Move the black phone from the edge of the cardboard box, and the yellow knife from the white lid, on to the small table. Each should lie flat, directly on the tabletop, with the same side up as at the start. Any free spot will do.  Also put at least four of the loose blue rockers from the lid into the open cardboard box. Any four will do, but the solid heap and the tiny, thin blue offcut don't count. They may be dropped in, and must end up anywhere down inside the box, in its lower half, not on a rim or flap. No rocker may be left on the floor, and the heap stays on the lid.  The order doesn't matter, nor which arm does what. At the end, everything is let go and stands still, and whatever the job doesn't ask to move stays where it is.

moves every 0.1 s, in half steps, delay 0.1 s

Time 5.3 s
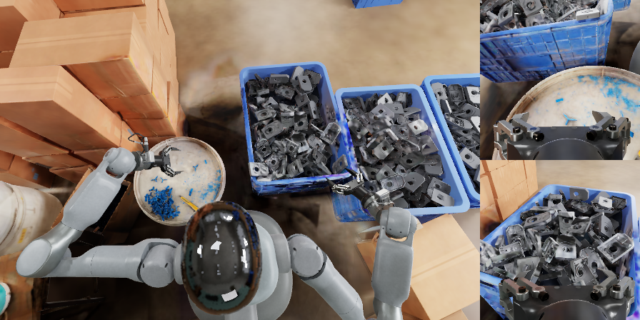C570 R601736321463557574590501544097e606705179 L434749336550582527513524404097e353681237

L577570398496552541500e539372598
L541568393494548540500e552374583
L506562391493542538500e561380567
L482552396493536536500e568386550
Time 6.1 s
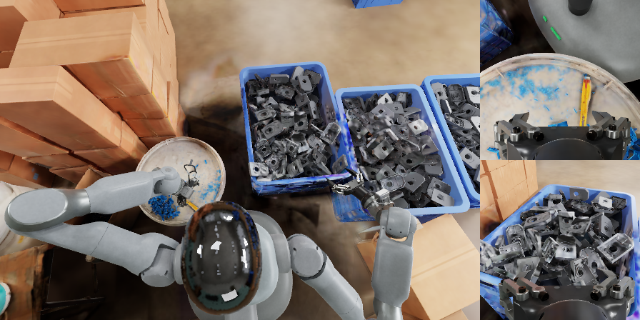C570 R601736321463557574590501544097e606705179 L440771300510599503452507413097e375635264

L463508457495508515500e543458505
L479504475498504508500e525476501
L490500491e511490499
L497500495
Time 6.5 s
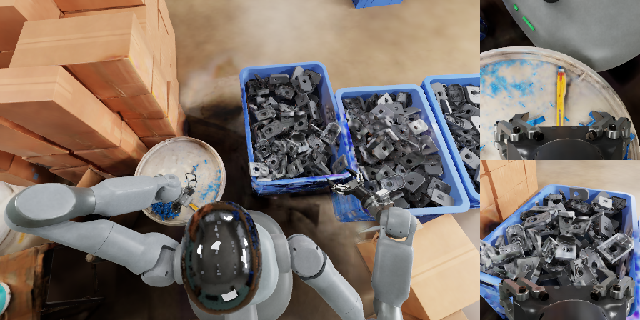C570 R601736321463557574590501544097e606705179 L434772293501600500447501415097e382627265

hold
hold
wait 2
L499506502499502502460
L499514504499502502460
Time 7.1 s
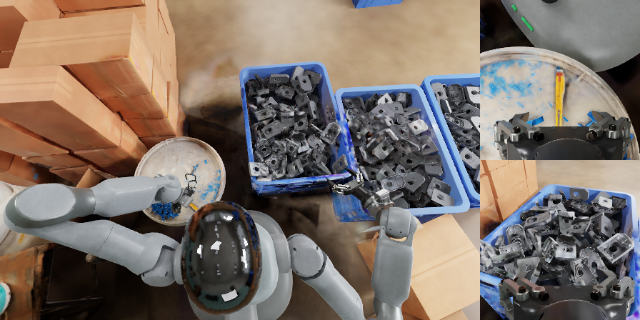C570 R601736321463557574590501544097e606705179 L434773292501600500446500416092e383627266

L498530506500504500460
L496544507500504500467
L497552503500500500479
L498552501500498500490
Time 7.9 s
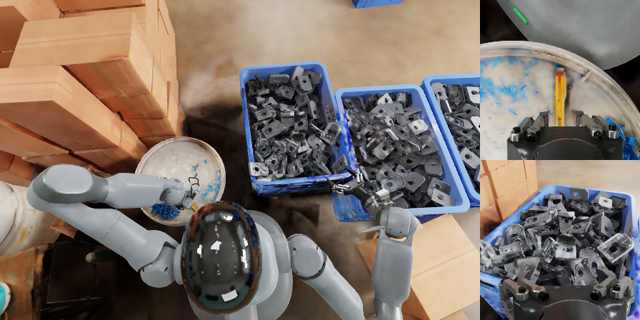C570 R601736321463557574590501544097e606705179 L433786293500600500445500417034e384636279

L499500504e508494502
hold
hold
hold
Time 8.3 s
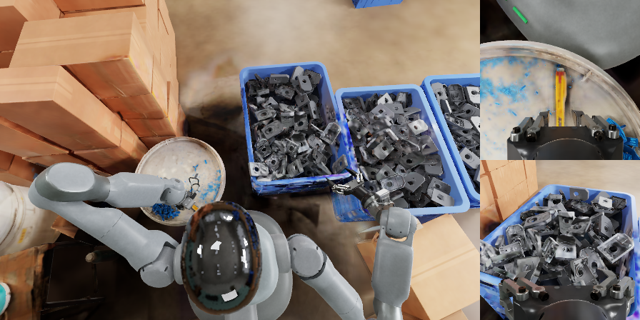C570 R601736321463557574590501544097e606705179 L433786293500600500445500417034e385635280

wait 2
L499500502500500500466
L499500502500500500466
L499500502500500500477
L500500500500500500491
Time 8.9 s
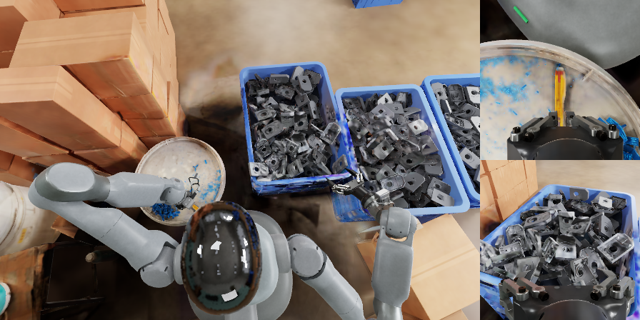C570 R601736321463557574590501544097e606705179 L433786293500600500445500417005e385635280

hold
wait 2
L500478500
L500456500
L479424485500504500500
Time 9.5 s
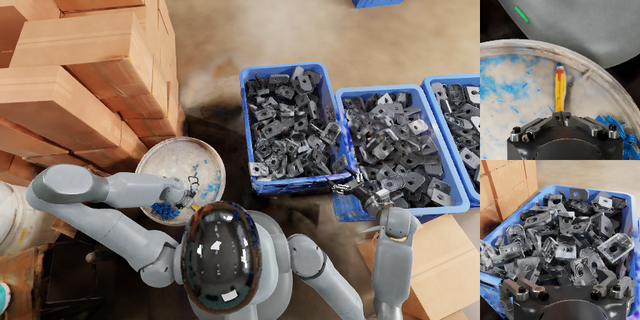C570 R601736321463557574590501544097e606705179 L433783294500600500445500417000e384633275

L455400469500508500500
L426404454500512500500
L407420442500516500500
L393434432500516500500
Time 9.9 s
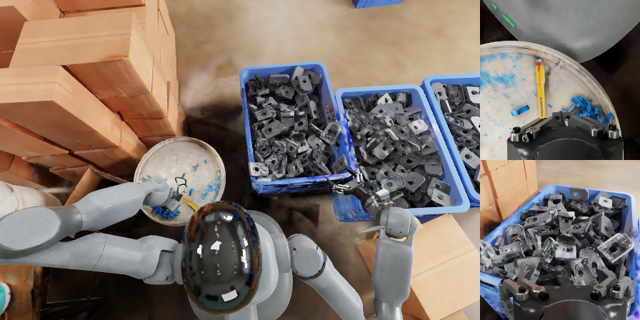C570 R601736321463557574590501544097e606705179 L421765287500600500438500422000e383621245

L388442428502516501500
L386452427500514500500
L384456429501514498500
L378460433502514501500
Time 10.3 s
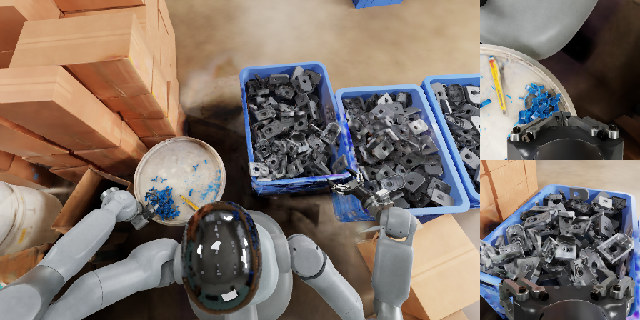C570 R601736321463557574590501544097e606705179 L399754272500600499426500432000e393616209

L376462433502514501500
L379464431502514499500
L368462413496516501500e604410603
L357460402496520501500e551456559
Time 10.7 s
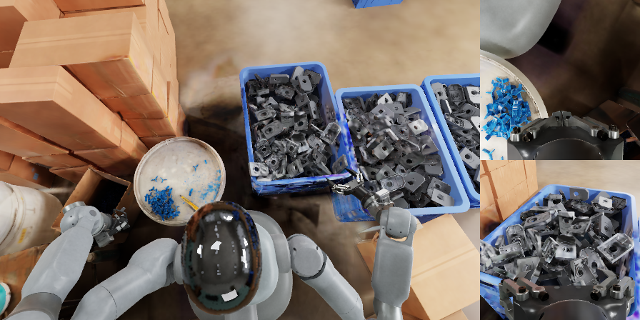C570 R601736321463557574590501544097e606705179 L377747261501600502419502442000e407612199

L348458397496522501500e505494510
L348460401498518501500
L359466419499516502500
L367472430501516502500e462504534
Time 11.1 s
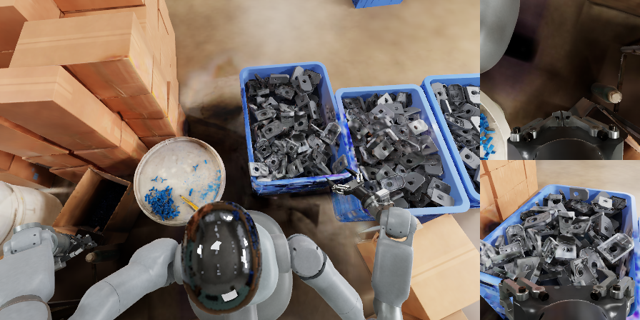C570 R601736321463557574590501544097e606705179 L350740242501600499410501456000e409609204

L367472428501516502500e458496562
L371474416497516503500
L375476424499516504500
L406480446499512502500e453522517
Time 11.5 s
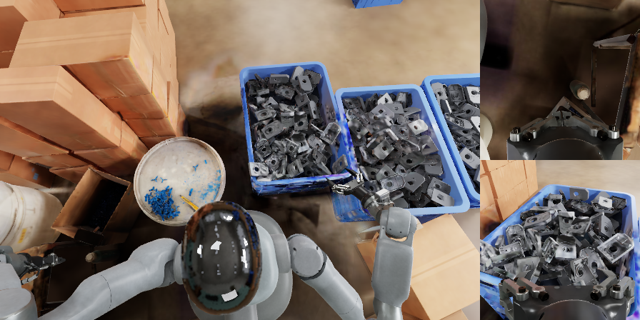C570 R601736321463557574590501544097e606705179 L326736228501600500405501469000e400612209

L431484464499508502500e466516517
L466492481
L488498492
hold
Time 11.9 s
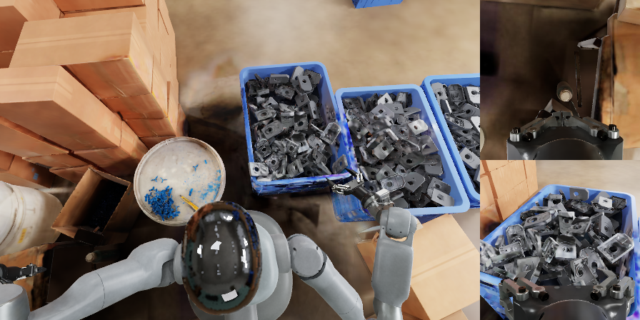C570 R601736321463557574590501544097e606705179 L315733222501600500404501473000e394615211

hold
L516504509500496500534
L532508518500494500534
L571518541498490499527
L599526560498486499509
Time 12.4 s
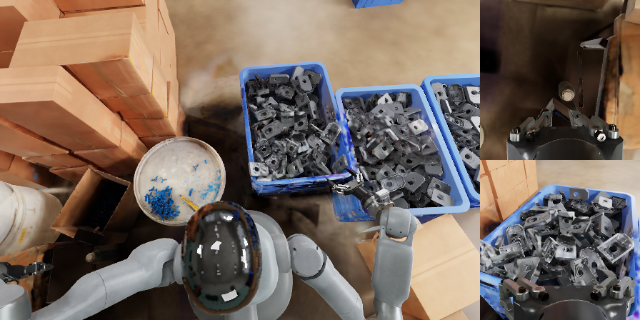C570 R601736321463557574590501544097e606705179 L319734225499600500405500469029e397613211

L623532571501486496500
L627534570499484496500e556460555
L629534571499484498500e559456581
L627534562497484497500
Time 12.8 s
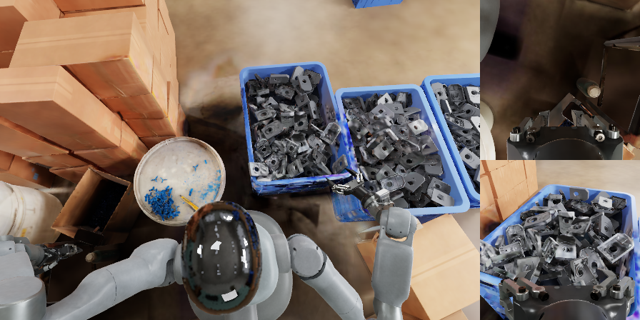C570 R601736321463557574590501544097e606705179 L340739239499600501410500457034e407606216

L629536563497484497500
L629536565497484497500e557476580
L631536565497484497500e561478594
L625536557496484499500
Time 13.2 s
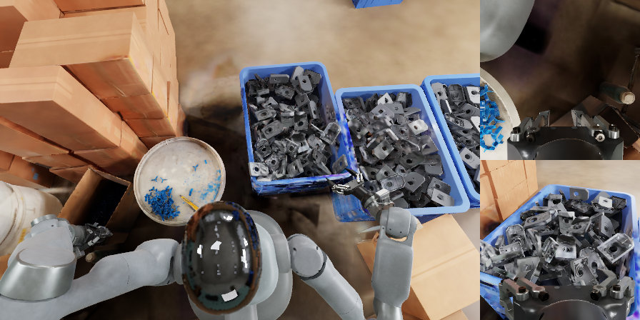C570 R601736321463557574590501544097e606705179 L364745254499600501417500444034e419601229

L626538560499486498500
L626538560497484497500
L625540557497484497500
L621542556496486499500e525504541
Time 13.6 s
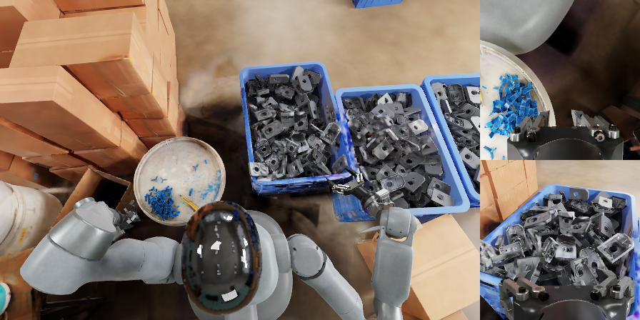C570 R601736321463557574590501544097e606705179 L388752268500600502426501432034e430599245

L620544553496486499500e508506534
L624542561499488498500
L617548557496488499500
L613552554496488501500e496522574
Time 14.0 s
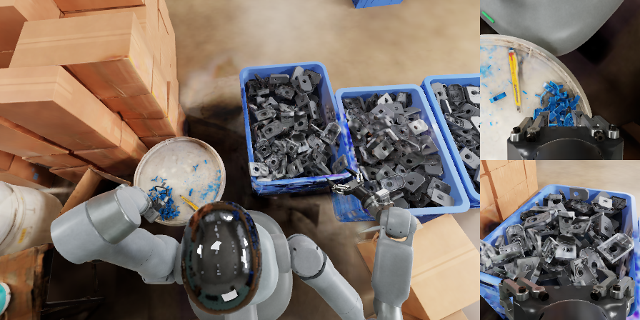C570 R601736321463557574590501544097e606705179 L412760282500600502437502423034e436601257

L604558551496488501500e462530576
L603562554499490496500
L567556535
L535546517498500499500e448538561
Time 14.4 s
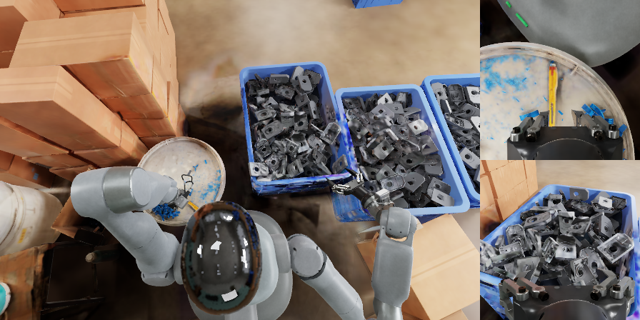C570 R601736321463557574590501544097e606705179 L431772292500600501445501417034e434607272

L513524506e445522529
L512508502
hold
hold
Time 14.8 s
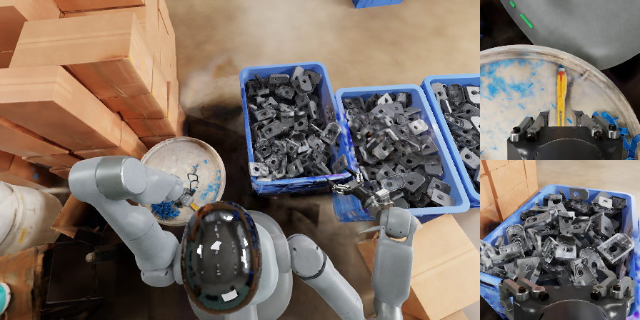C570 R601736321463557574590501544097e606705179 L434776294500600500445500417034e428612280

hold
L498514499
L496526501
L496538499e436540537
L496546499500502500500e418552542
L505538497
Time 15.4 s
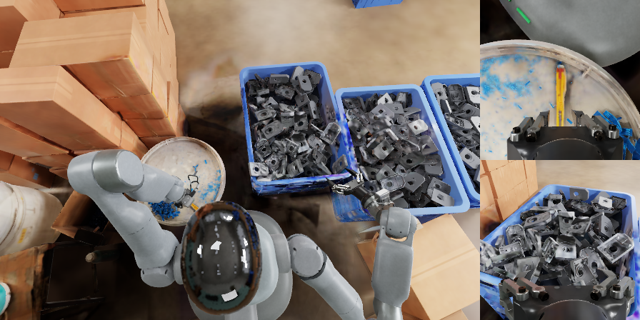C570 R601736321463557574590501544097e606705179 L433782294499600500444500417034e423616285

L504524499
L501510502e467518507
L502504501e467510498
L504502499
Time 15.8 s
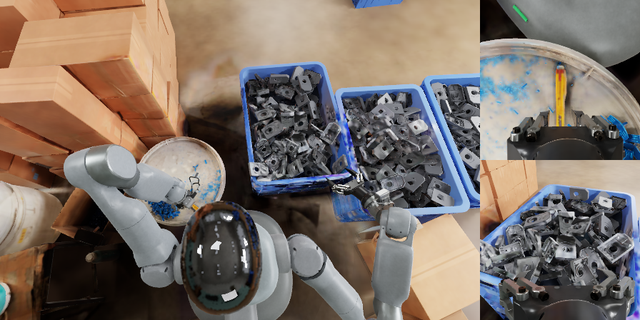C570 R601736321463557574590501544097e606705179 L433786294500600500444500417034e416622289

hold
hold
hold
L500502500500500500489
L500504500500500500489
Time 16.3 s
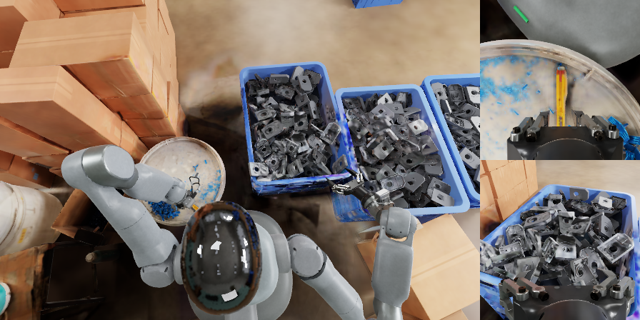C570 R601736321463557574590501544097e606705179 L433787294500600500444500417033e414623289

L500504500500500500492e477508499
Le478506497
hold
hold
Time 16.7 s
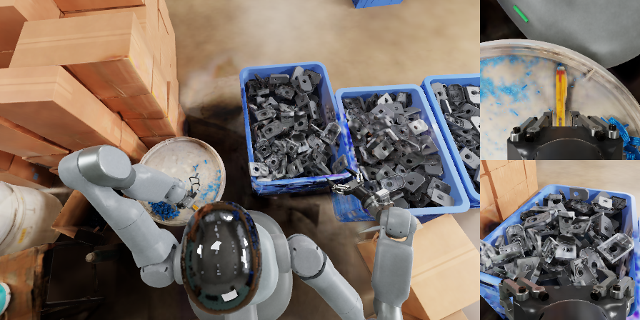C570 R601736321463557574590501544097e606705179 L433787294500600500444500417024e411624289

hold
L500500500500500500477
L500500500500500500477
L500500500500500500487
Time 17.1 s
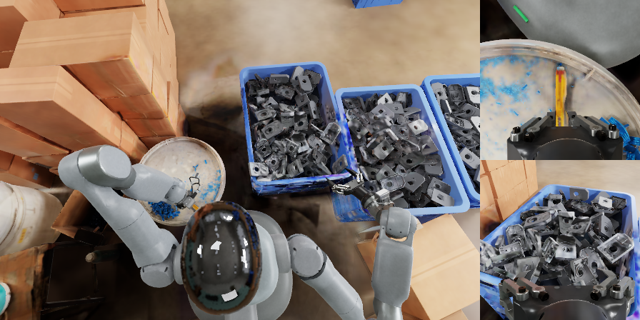C570 R601736321463557574590501544097e606705179 L433787294500600500444500417014e411623289

L500500500500500500488
L500500500500500500488
hold
L500490500
L500480500
L501458502
L501444498e476460430
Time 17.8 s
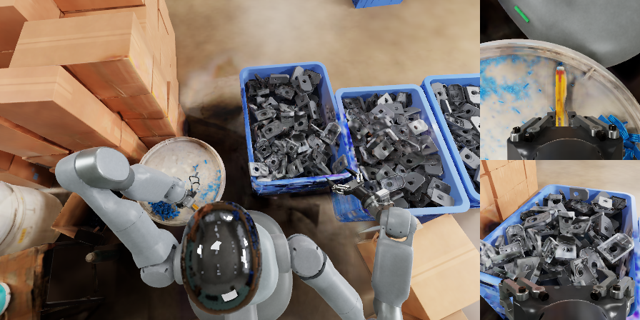C570 R601736321463557574590501544097e606705179 L433785294500600500444500417014e411622287

L500452500e471470439
L504468499
L502484499
L502494499
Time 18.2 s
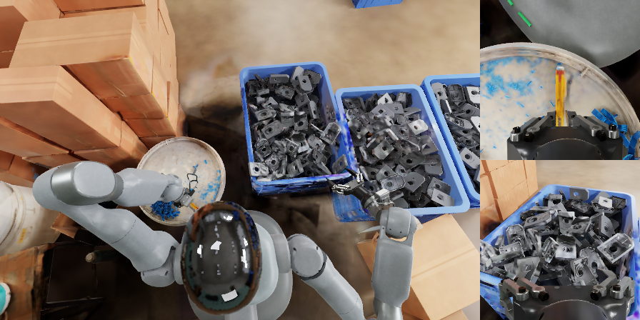C570 R601736321463557574590501544097e606705179 L433776294500600500444500417014e408616276

hold
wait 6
L495480496
L488460492
L456436478502504501490
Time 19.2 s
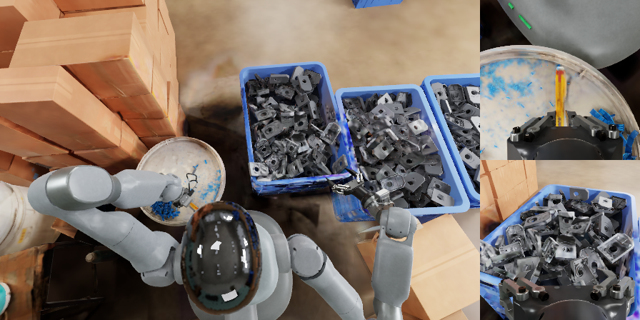C570 R601736321463557574590501544097e606705179 L433773293500600500444500417014e408613270

L428420461500508500490
L404424443500510500490
L393436440502512501490
L388448430502512501490
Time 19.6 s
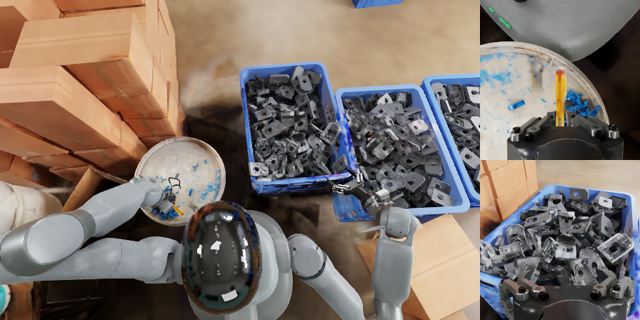C570 R601736321463557574590501544097e606705179 L417758285500600500436500423014e405606240

L385456431502512501490e497520338
L383464431501512498490e495534354
L380466434502514499490
L378468435502512501490
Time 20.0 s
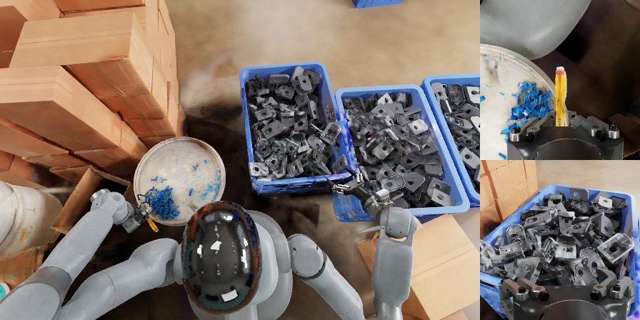C570 R601736321463557574590501544097e606705179 L394750269500600499426499432014e406608210

L378472435502512499490
L374474434502514499490e577440578
L361470409498518501490e547456567
L349468399497518503490e503492518
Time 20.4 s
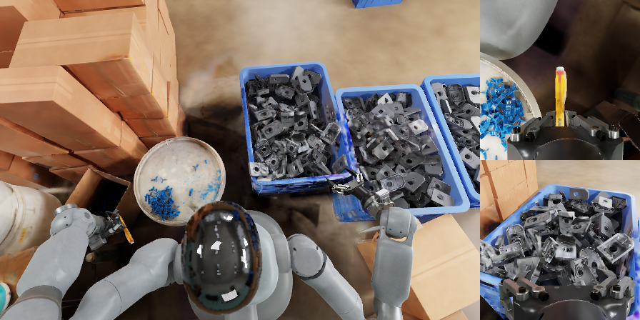C570 R601736321463557574590501544097e606705179 L373745258501600501419502442014e411608204

L352470404497516503490
L364474419499514502490
L370476427502514501490e459508523
L366476425504514501490e457498558
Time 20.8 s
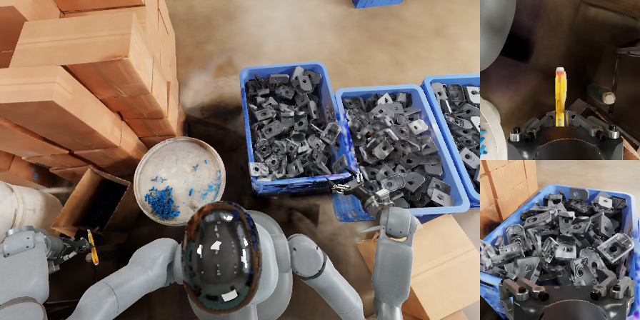C570 R601736321463557574590501544097e606705179 L346740240501600500411501455014e407611203

L368476413497514503490
L368478411497512503490
L369480416499512504490e431534519
L368482413501510504490e428542518
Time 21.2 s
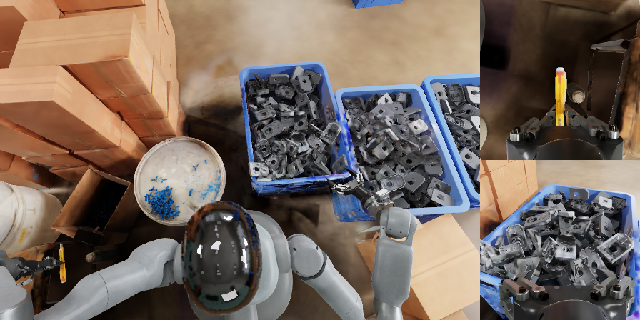C570 R601736321463557574590501544097e606705179 L321737225502600501406502466014e396614210

L370484406497508503490
L375494403
L378504406
L399526419
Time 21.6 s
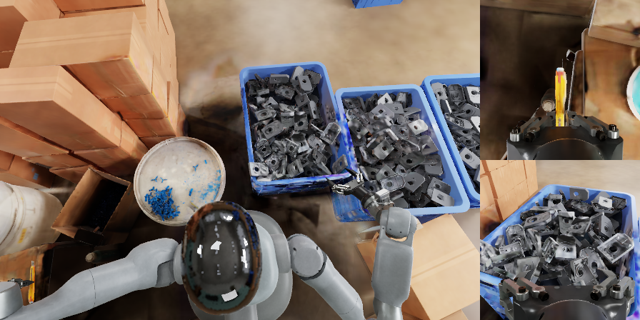C570 R601736321463557574590501544097e606705179 L298737208502600500404502471014e380626211

L414542432
L447552454e453564504
L469552472e468544509
L487536481
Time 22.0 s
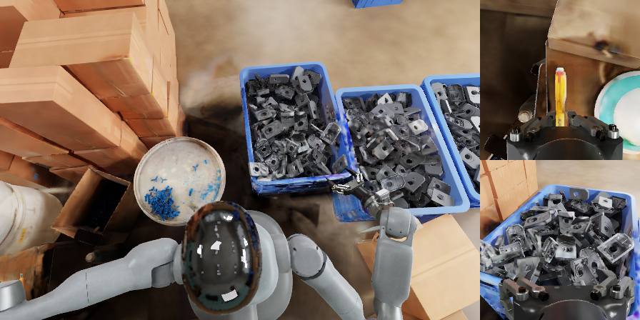C570 R601736321463557574590501544097e606705179 L285746198501600501404502471014e369640210

L495524490
L495510496
L497502497
L497498497
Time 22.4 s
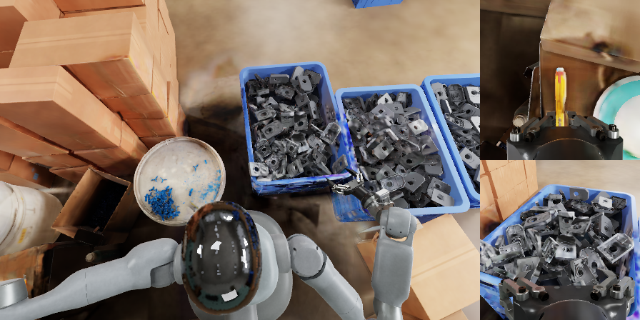C570 R601736321463557574590501544097e606705179 L283752196501600500405501470014e366644210

L499498498
L499498498
hold
L499498498
L499498498
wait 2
L499498498500500500521
L500496500500500500522
L500498500500500500518
L502500501500500500505
